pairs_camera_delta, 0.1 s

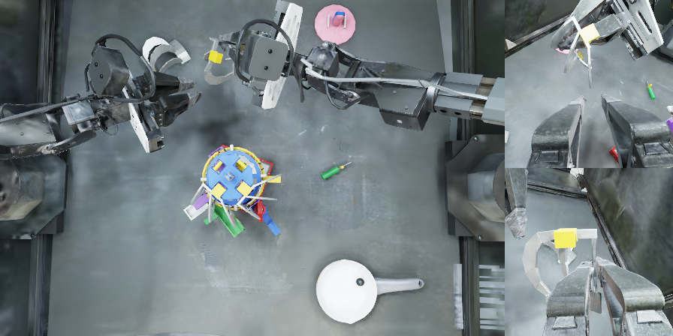R -42 -199 559, -85 -38 37, 25 -90 -36, 2. L -96 -124 565, 86 -36 35, 47 82 -32, 14. Camera 721, 0 -6 -100

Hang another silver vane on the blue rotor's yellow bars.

R: position x=-5 y=+4 z=-14 rotation rx=+0.0 ry=-2.1 rz=-0.3 grip=-2 | L: position x=+14 y=-10 z=-2 rotation rx=+0.6 ry=+1.6 rz=-0.6
